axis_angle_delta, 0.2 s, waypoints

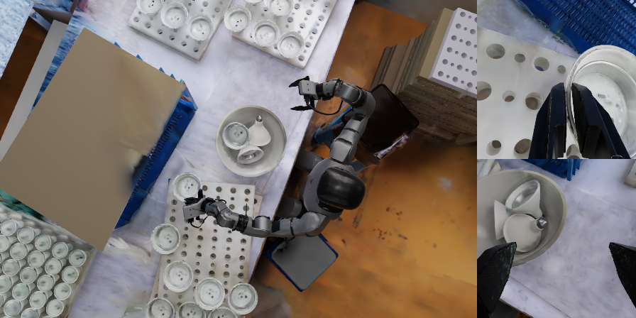R 225 -275 275, 74 32 -60, 39 -92 -2, 82. L 478 231 157, 79 11 -60, 37 -86 34, 7. Camera 297 104 1504, 3 -8 -100, -94 -34 0

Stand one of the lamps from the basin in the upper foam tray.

right position: 0.0 0.0 0.0
left position: -0.1 0.0 -0.3; rotation: 0.34 0.94 0.10 0.9; gripper: 0.0
